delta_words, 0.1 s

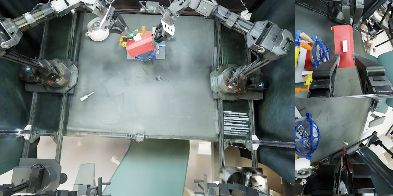R 29 737 379, -58 70 -42, -4 -54 -84, 2. L -82 726 422, 82 46 -34, -4 -54 -84, 26. Camera 1016, 0 98 18, 100 0 0

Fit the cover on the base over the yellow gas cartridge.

R close 2 L left 3 down 1 near 1 tipaway 0
